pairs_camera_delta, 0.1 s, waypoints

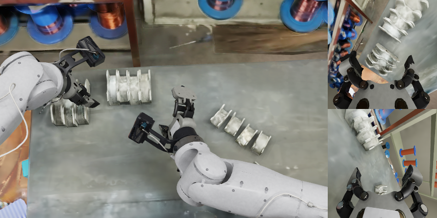R 18 -10 1042, -26 -64 72, 38 -75 -53, 121. L -211 -62 1059, 24 -3 97, 62 77 -13, 120. Camera 1081, 0 -33 -94

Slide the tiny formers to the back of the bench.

R: position x=+108 y=+22 z=-5 rotation rx=-3.0 ry=+2.2 rz=+5.5 | L: position x=+102 y=+0 z=+4 rotation rx=+3.3 ry=+1.9 rz=+1.3 grip=+1
